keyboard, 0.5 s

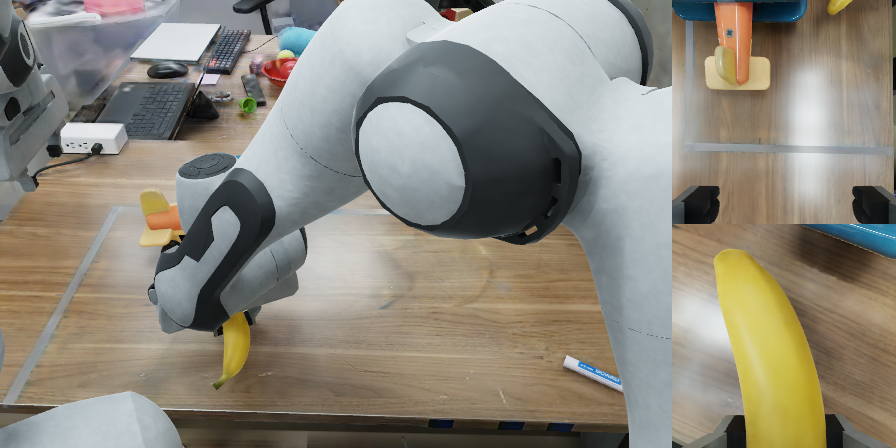R -153 657 552, -1 100 -1, 91 1 41, 35. L -444 482 712, 3 100 -1, -3 -1 -100, 77. Camera 736, 0 64 77, 100 0 0

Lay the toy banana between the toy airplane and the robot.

R> a22 f22 w1 x35
